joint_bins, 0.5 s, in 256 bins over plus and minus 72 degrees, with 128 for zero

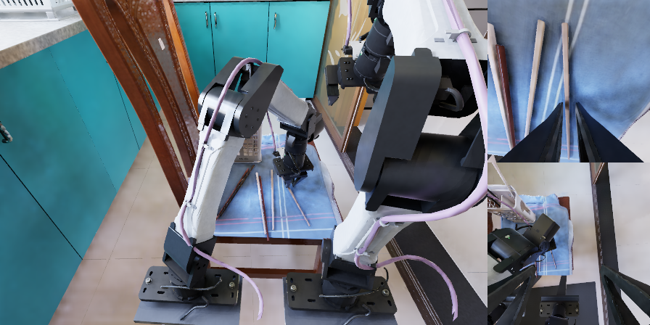R joints -12 74 92 -79 -6 -11, 279 -191 323, 49 0 -87, 1 -100 1, 90. L joints -36 122 83 -47 -4 -54, 332 -82 25, 10 2 -99, 29 -96 1, 17. Camera -240 1 556, 78 8 -62, 7 -100 -4

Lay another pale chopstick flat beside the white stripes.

128 128 128 128 128 128 255 128 128 128 128 128 128 47
